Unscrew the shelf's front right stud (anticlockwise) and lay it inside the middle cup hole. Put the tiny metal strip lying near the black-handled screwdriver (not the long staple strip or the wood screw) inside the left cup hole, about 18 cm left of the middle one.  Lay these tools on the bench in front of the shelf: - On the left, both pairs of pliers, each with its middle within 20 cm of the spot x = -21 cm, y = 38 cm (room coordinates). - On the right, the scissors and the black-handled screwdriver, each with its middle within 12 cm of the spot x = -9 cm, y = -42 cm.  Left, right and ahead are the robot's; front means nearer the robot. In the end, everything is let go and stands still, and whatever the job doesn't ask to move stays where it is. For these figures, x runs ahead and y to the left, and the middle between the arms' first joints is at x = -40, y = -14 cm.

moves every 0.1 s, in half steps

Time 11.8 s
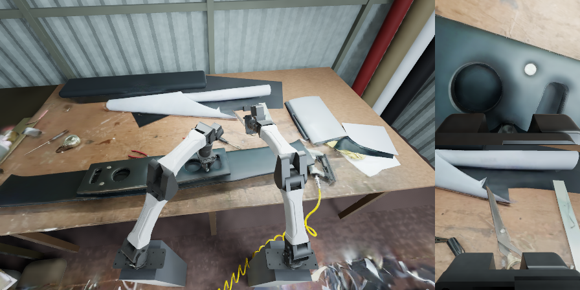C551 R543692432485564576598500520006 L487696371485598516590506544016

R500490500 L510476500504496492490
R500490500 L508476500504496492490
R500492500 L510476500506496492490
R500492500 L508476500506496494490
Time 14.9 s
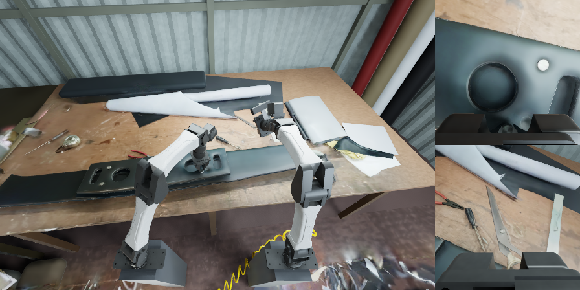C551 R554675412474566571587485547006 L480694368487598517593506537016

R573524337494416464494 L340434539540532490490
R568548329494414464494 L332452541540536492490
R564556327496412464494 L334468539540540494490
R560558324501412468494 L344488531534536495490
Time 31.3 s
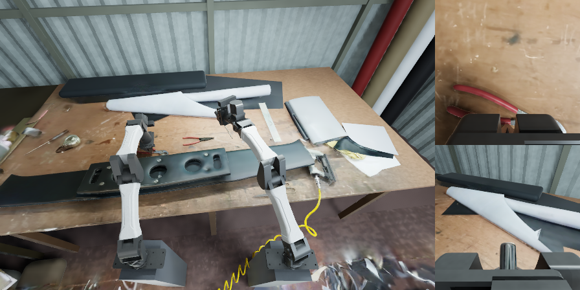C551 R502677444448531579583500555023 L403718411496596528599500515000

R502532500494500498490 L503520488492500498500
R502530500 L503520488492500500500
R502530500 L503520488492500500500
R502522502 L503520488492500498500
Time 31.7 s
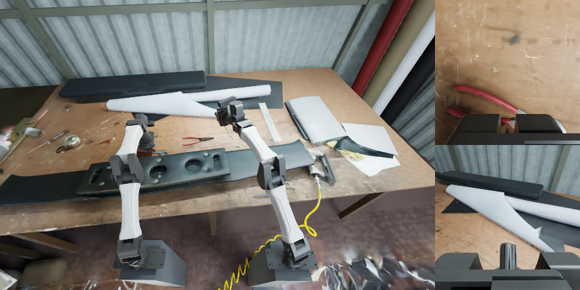C551 R502679443448533579583500555023 L403718411496596528599500515000

R502516502 L503520488492500498500
R500512502 L503520488492500500500
R500504502 L503520488492500500500
L503520488492500498500
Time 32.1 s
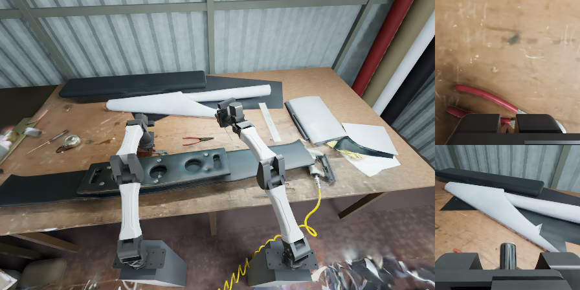C551 R502682444448535578583500555023 L403718411496596528599500515000

R500492500 L503520488492500498500
R500488500 L503520488492500498500
R500486500 L503520488492500500500
R500486500 L503520488492500500500
R500486500 L500518492494500500500
R500488500 L500516498496500500500
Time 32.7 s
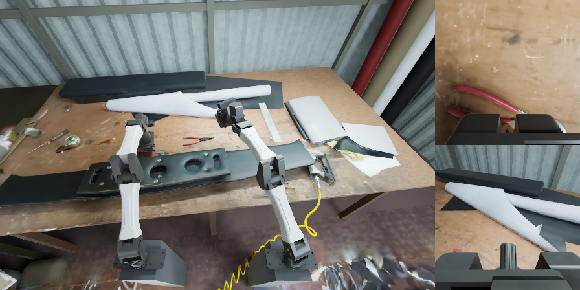C551 R502682444448534578583500555023 L403718411496596528599500515000

R500492498 L500516504498500500500
L500514508502500500500
L497512514
L497514514504500500500
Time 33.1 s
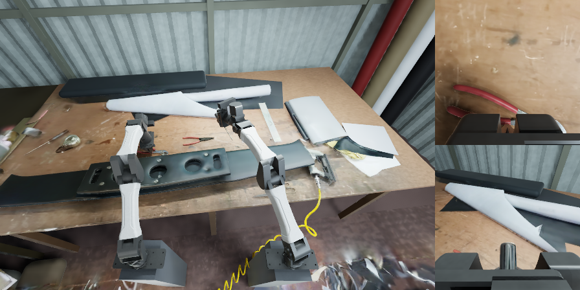C551 R502681444448534578583500555023 L403718411496596529599500515000

L497512520506500500500
L497514520508500500500
L497514524510500500500
L497514530512500501500
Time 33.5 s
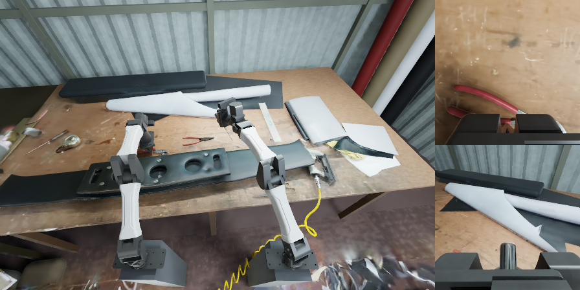C551 R502681444448534578583500555023 L403718412496595530599500515000

L494514536514500503500
L494514538514500503500
L494514538514500503500
L494514538514500503500
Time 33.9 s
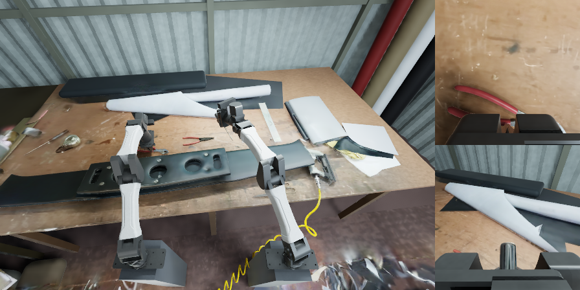C551 R502682444448534578583500555023 L402718414495594533599500515000

L494514540516500503500
R500494500 L494516538514500503500
R500492500 L494516536514500503500
R500492500 L495516534514500501500
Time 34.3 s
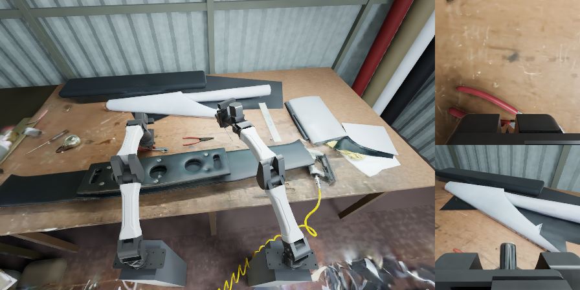C551 R502682444448535578583500555023 L402717418494592538599500515000

R500492500 L495516534514500501500
R500492500 L497518528510500500500
R500492500 L497518518508500500500
R500492500 L498516510
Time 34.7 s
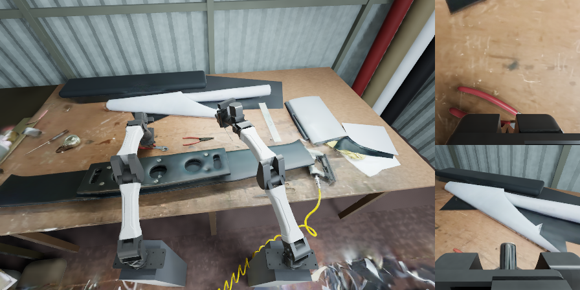C551 R502682444448535578583500555023 L401717421494590542599500515000

R500492500 L498512508
R500492500 L500506508504500500500
R500492500 L500504506
R500492500 L498500508
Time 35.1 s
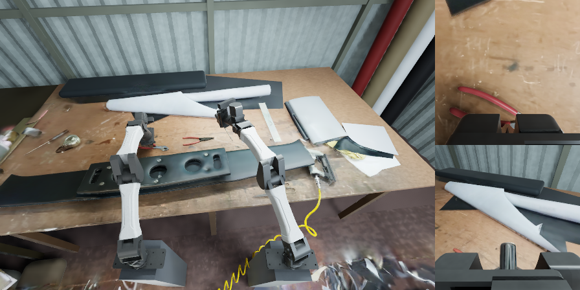C551 R502682444448535578583500555023 L401717421494590543599500515000

R500492500 L500496506
R500492500 L500496506
R500492500 L500496506
R500492500 L500496506
R500492500 L500496506
R500492500 L500496506
R500492500 L500496506
R500492500 L500496506
R500492500 L500496506
R500494500 L500496506
L498496506
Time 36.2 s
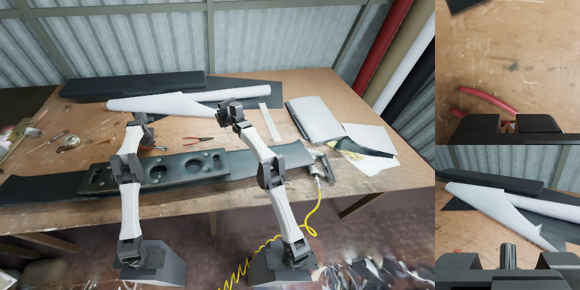C551 R502682443448534578583500555023 L401717421493590543599500515000

L500496506
L500496506
R500504502 L500496506
R500504502 L500496506
R500504502 L500496506
R500504502 L500496506
R500504502 L500496506
R500504502 L500496506
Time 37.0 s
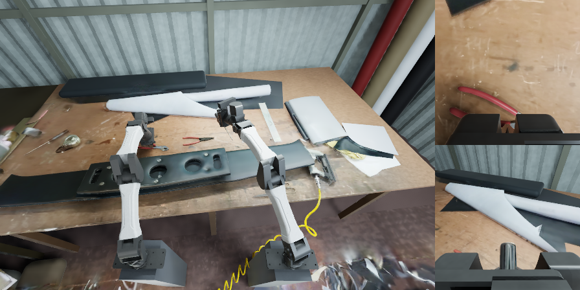C551 R502681443448534578583500555023 L401717421493590543599500515000

R500504502 L498496506
R500506500 L500496506
R500510500 L500496506
R500514500 L500496506
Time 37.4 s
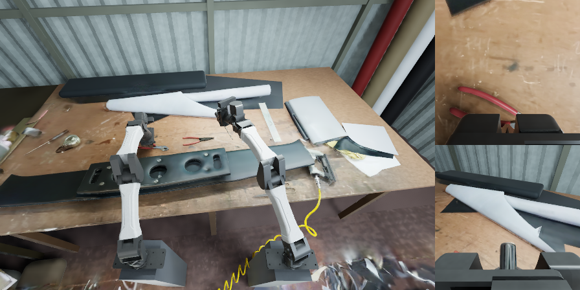C551 R502680444448533579583500555023 L401717421493590543599500515000

R500514500 L500496506
R500514500 L500496506
R500514500 L500496506
R498502490504492496490 L498484506506500500500
R497492482510484492490 L498470504506500500500
R508480446513472485490 L493440516516492503514
R519446421521460481490 L489408528528484505505
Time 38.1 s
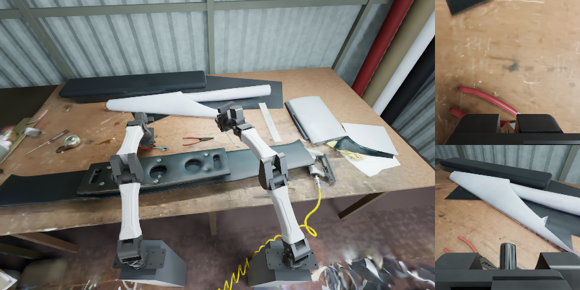C551 R503689437444542572579499562023 L402717422493590544599500515006

R533418389529450479490 L485400529536460508512
R539400376539440480490 L481390531544438512500
R544418360543436478490 L487392533549422514525
R545452350541432476490 L494392538555414514512
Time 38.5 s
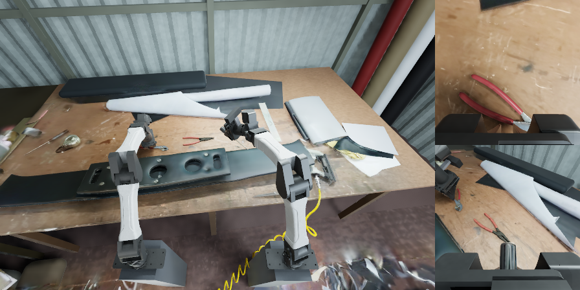C551 R513680414432544558559486580023 L401717420476587544591505540025

R545486340539430476490 L496398538557410517524
R545508334535430474490 L497404534557406517512
R547516330537430476490 L493410530555408516523
R550514324537430478490 L491416524553410516512
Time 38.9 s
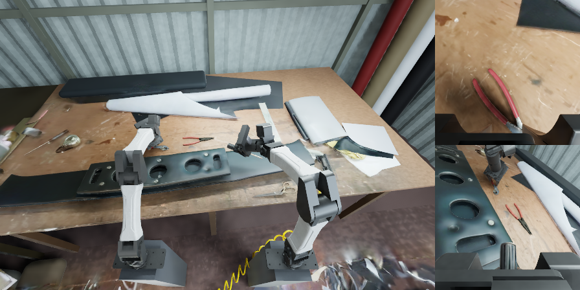C551 R522681387422546541529469591023 L403715422450576542568503574054

R552516316535430482490 L495422530548430512517
R552520312533432483490 L498430538540450508500
R547532336523442487490 L495448524526470505505
R540546358512454491490 L492464506512482503500
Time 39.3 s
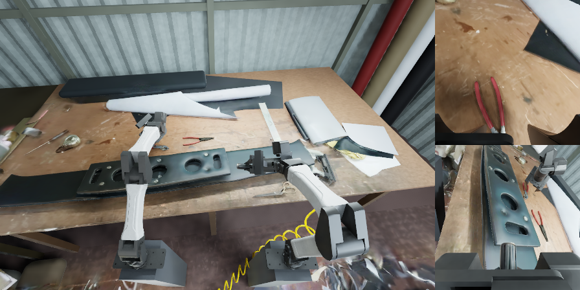C551 R532681364416548527503454589023 L405709428438566543550491586065

R526574403492468494490 L488470493506488502500
R515598435476480495490 L490468496504492502500
R504612460464488496490 L492464500506494502500
R499624474456492496490 L494464500504496502500
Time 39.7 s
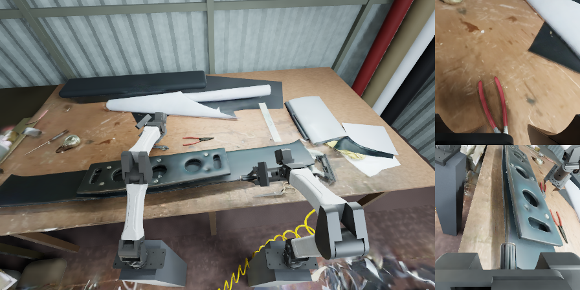C551 R535691354415551516492458591023 L404710427436566540547492588065

R499622476456494496490 L494466502506496500500
R499610478458496498490 L496474502
R499586482466496499490 L498484500
R499572486472498499490 L500486500
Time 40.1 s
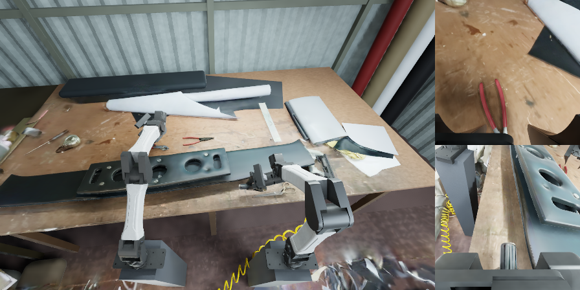C551 R536708351417555503490480597023 L404707427435565540546491588065

R498552492480498501490 L500486500
R498540498484498501490 L500486502
R498530502490498502490 L500486504
R496522502492498502490 L500486504
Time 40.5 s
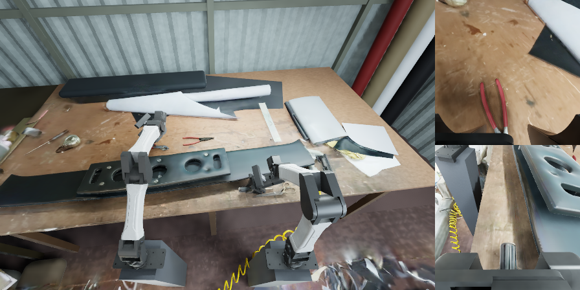C551 R536715350417556498490489599023 L404707427435565540546491588065

R496516500494498502490 L500488502
R496512500 L500488502
R496510500 L502488502
R496510500 L502488502
R496510500 L502490502
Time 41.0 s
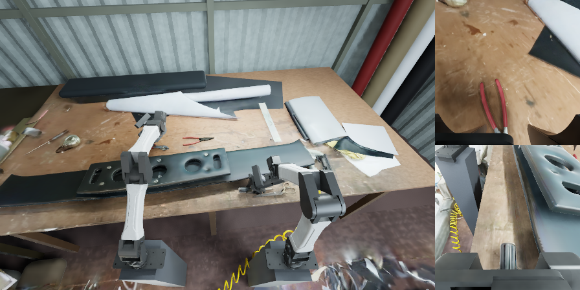C551 R536716350417556497490490599023 L404707427435565540546491588065

R496510500 L500490502
R496508498 L500490502
R498504496 L500494502
R498504496
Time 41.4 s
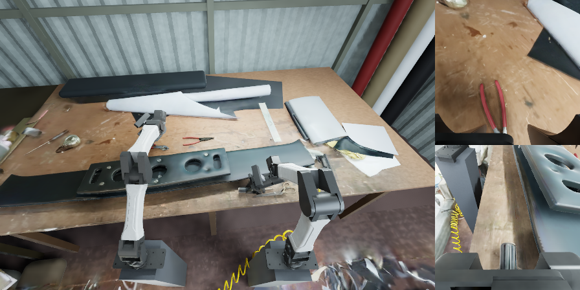C551 R536717351417556496489491599023 L404706427435564541546490588065

R498502496
L500504500
hold
hold
L500504500
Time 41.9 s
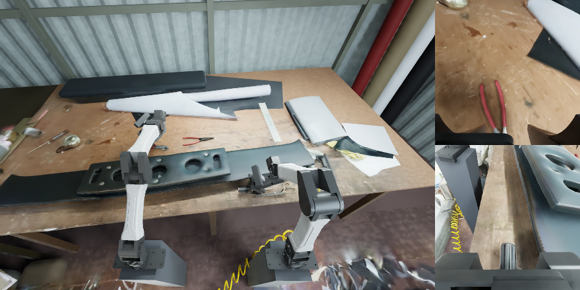C551 R535717351417555496489490599023 L404705427435564541546490588065

hold
L500504500
L502504500
hold
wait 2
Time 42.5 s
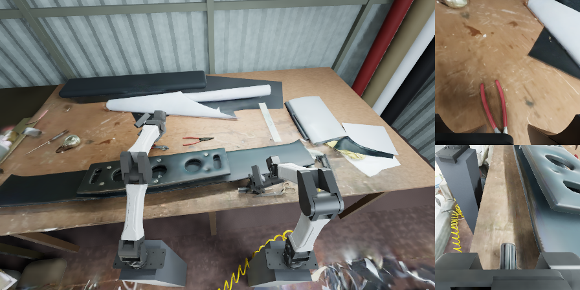C551 R535717350417555496489491599023 L404706427435565540546490588065

hold
hold
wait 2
R500500500500500500514 L490512502500496502500
R500498500500500500511 L482524501500492502500
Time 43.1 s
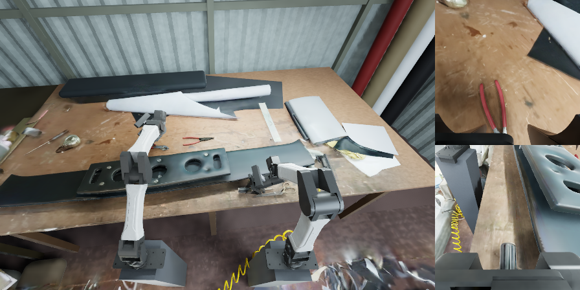C551 R535717350417555496489491599030 L404706427435564541546490588065

R500498500500500500511 L480548497496490502500
L480570495490492502500
R502488502506500498500 L482584491486492501500
R502478504510500498500 L482596489484494503500
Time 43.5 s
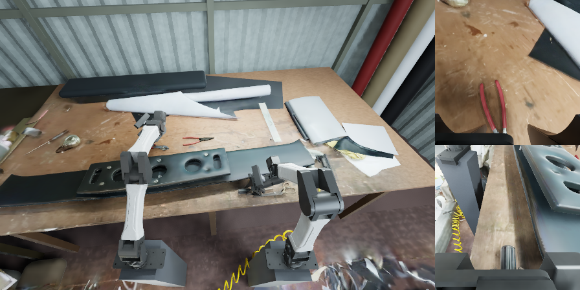C551 R535716350416554495489492599034 L403708427435565540544490589065

R504438506526502499500 L484596489484494503500
R504400506540502502500 L486586489484496503500
R507368528546516498500 L486574491486496501500
R508360548540528496500 L486570491488496501500
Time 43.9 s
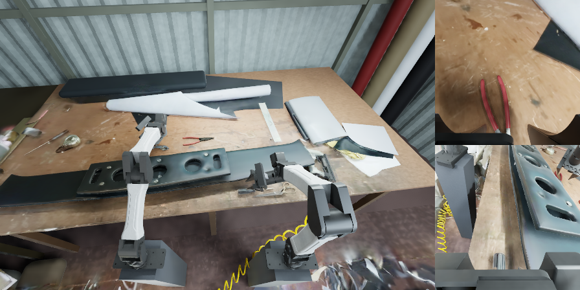C551 R535701352415552507492474596034 L403713427435566537544493590065

R508394590514550491505 L486564493490496502500
R508422634495566488505 L486556493490496502500
R502444680481578487505 L488556493490496502500
R501466700470586491500 L488556493490496502500
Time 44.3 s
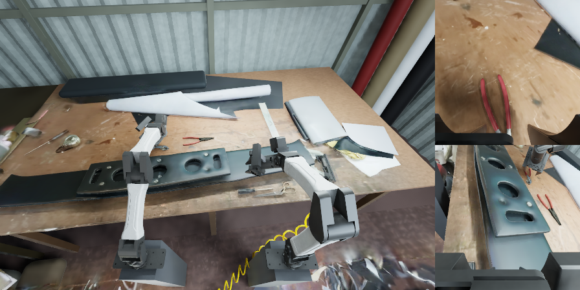C551 R534688370421556526515477596038 L403714426435566537544493590065

R503492704464590494500 L488556493490496502500
R505506698460592498500 L488554493490496502500
R504516688464588500500 L488548493492496502500
R502522676464584502500 L492532492494496502500
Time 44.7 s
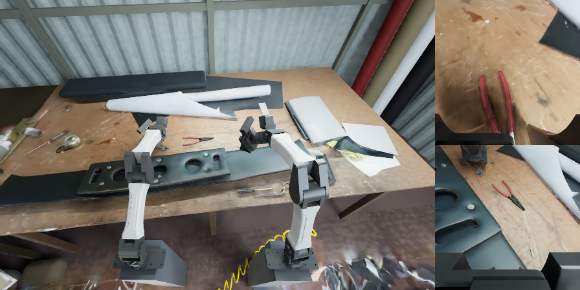C551 R532688403435562543550493586038 L402719426434567535543496590065

R502542640466570503500 L494512494
R501558614468556501500 L496512496
R503580570472538497500 L496512496
R504590542478526495500 L498512494
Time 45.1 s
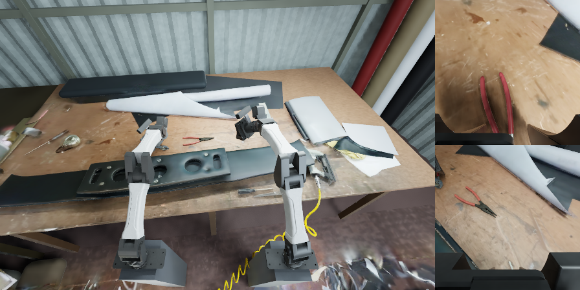C551 R530696423443566550568504573038 L402719427433566534542496591065

R508582508480518493500 L500512492
R508564498486512493500 L500512492
R506532500494510494500 L500512492
R504516504498508494500 L500512492
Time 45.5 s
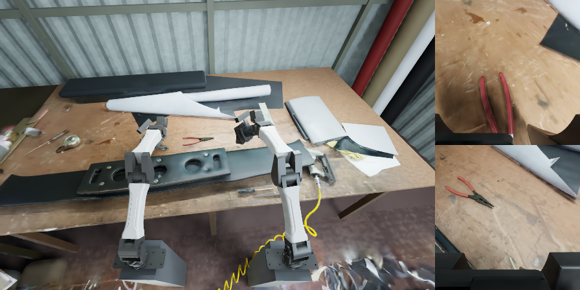C551 R530704423445570546570508571038 L402719427433566534542496591065

R506514504498508494500 L500512492
R506514504498508494500 L500510492
R504514504498508494500 L500510492
R506514504498508494500 L500510492
R504514504500506496500 L500510492
R504512504 L500510492
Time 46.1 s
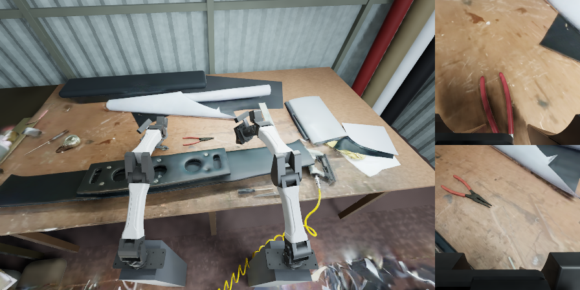C551 R531705423448571547572507569038 L402719427433566534542495591065

R502510502 L500510492
R502508502 L500510492
R500508502 L500510492
R500502504 L500510492
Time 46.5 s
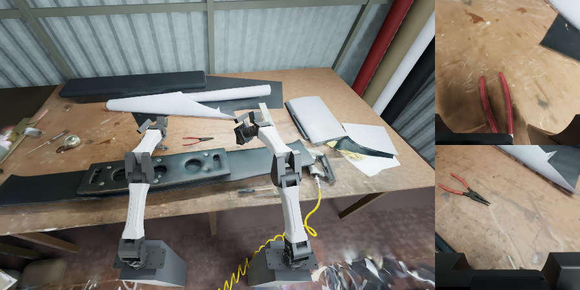C551 R531706423449572547573507568038 L402719427433566534542495591065

R498498506 L500510492
R498498504 L500510492
L500512492
L500510492
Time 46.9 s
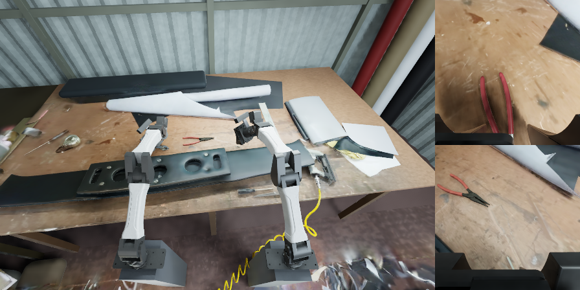C551 R531706423449571548573507568038 L402719427433566534542495591065

L500512492
L500512492
L500510492
R498508496494498500500 L500510492496502500460
R496518494488496497500 L500510492496500500460
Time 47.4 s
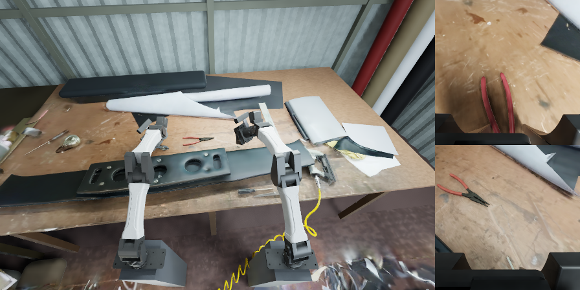C551 R531707424449571548573507568038 L401719426432565533542497591043

R493526518492494500500 L502510494496502500460
R491524534498494500500 L508508502500502496467
R491528522496494500500 L508508502500502496467
R496532504492494500500 L508508502500502496467
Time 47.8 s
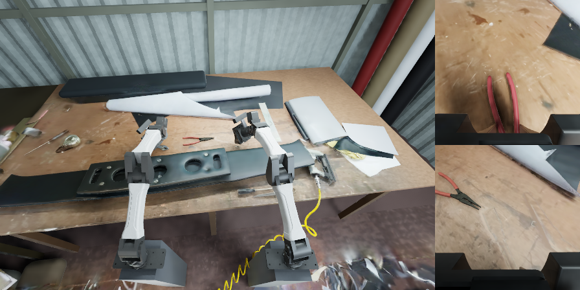C551 R530712430449571548573507568038 L400719425432565533541498591034

R499530486490494500500 L508508502
R499524482490494500500 L508508502
R499518482490494500500 L508496504502502496490
R499518484490494500500 L506484506504502496490
